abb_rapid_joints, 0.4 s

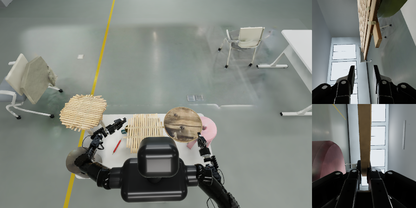R joints -36 -29 83 99 -52 3 37, 319 -353 306, 99 14 3, -3 -3 100, 11. L joints -30 36 -38 -52 47 -37 -35, 466 233 266, 65 -76 -11, -7 8 -99, 31. Camera -95 5 1431, 52 -3 -85, -2 -100 2
T_ROB_R: MoveAbsJ [-35.7,-29.1,82.9,98.7,-52.2,2.7,36.6], vmax, fine, tool0;
T_ROB_R: g_MoveTo 10.8;
T_ROB_L: MoveAbsJ [-30.2,36.0,-37.9,-52.1,46.7,-37.5,-34.8], vmax, fine, tool0;
T_ROB_L: g_MoveTo 31.3;

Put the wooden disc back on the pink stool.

T_ROB_R: MoveAbsJ [-38.8,-23.0,91.2,94.9,-51.5,4.7,36.2], vmax, fine, tool0;
T_ROB_R: g_MoveTo 0.0;
T_ROB_L: g_MoveTo 32.3;
